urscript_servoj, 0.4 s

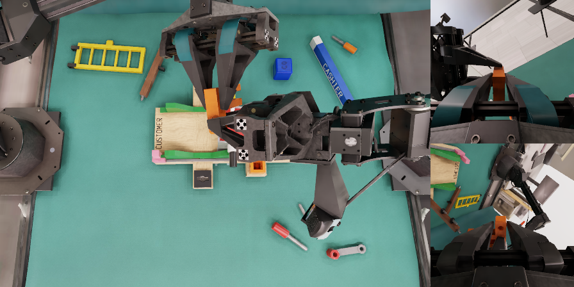R joints 9 -11 18 -38 30 -76, -21 5 313, 17 85 -50, -43 52 74, 18. L joints 23 31 -31 -75 115 127, 3 12 321, -97 4 -24, 16 85 -50, 18. Camera -130 10 673, 22 0 -98, 0 -100 0
servoj([0.1642, -0.1946, 0.3140, -0.6625, 0.5252, -1.3285]) # right
rq_move(183) # right
servoj([0.4084, 0.5326, -0.5396, -1.3043, 2.0110, 2.2131]) # left
rq_move(183) # left

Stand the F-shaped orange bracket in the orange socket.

servoj([0.1643, -0.2503, 0.3444, -0.6599, 0.5199, -1.3275]) # right
rq_move(122) # right
servoj([0.4097, 0.5362, -0.5421, -1.3056, 2.0142, 2.2064]) # left
rq_move(255) # left
